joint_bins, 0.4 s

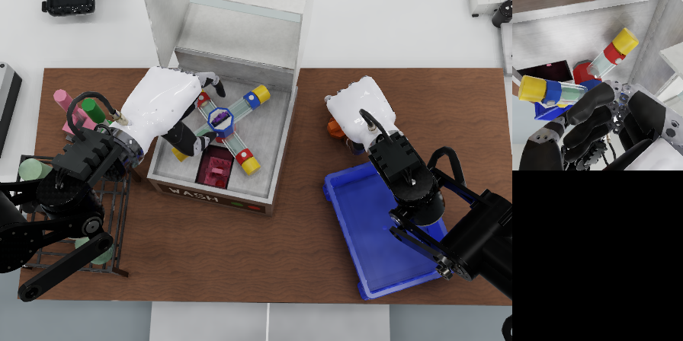R joints 42 -17 26 68 -128 14 -19, 490 -104 46, 6 34 -94, 87 44 21, 36, tips -56 110 186, -63 170 204, -63 120 151, -83 124 141, -103 129 132. L joints -72 37 13 -96 70 27 19, 450 89 200, 3 -70 -71, 94 -21 25, 51, tips 35 105 188, 38 189 198, 43 127 147, 64 131 139, 85 135 132. Camera 159 4 976, 26 3 -96, 2 -100 -3

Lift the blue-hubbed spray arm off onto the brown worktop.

128 128 128 128 128 128 128 0 128 128 128 128 128 128 128 128 128 128 128 128 128 128 128 138 123 120 129 135 131 142 158 128 128 128 128 128 128 128 128 128 128 128 128 128 128 128
